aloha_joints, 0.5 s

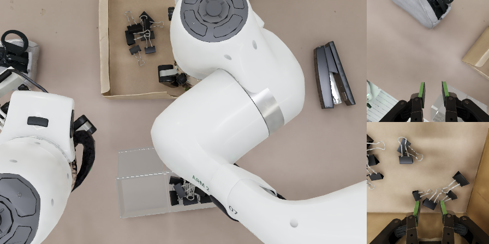R joints 38 18 -1 -115 3 129 34, 455 -47 17, -9 -1 -100, 7 -100 0, 36. L joints -47 -22 7 -146 16 125 -86, 347 167 131, 14 11 -98, 64 -77 1, 35. Camera 362 -8 805, 3 -1 -100, 0 -100 1
[-0.812, -0.383, 0.116, -2.541, 0.278, 2.184, -1.509, 0.42, 0.672, 0.321, -0.014, -2.000, 0.056, 2.253, 0.588, 0.44]

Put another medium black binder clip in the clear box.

[-0.790, -0.345, 0.136, -2.504, 0.283, 2.192, -1.473, 0.43, 0.670, 0.320, -0.014, -2.002, 0.062, 2.258, 0.582, 0.00]
